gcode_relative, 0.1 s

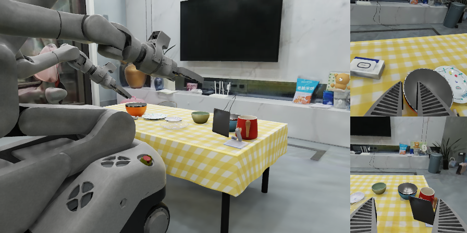R 339 -265 255, 93 -1 -37, -1 -100 1, 118. L 577 346 110, 74 -25 -63, -25 -96 9, 28. Camera -444 -872 338, 75 63 -22, 65 -76 0

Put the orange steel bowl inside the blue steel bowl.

T2 G91 G1 X-3.4 Y5.9 Z-2.5 A0.0 B0.0 C0.0 S29.7
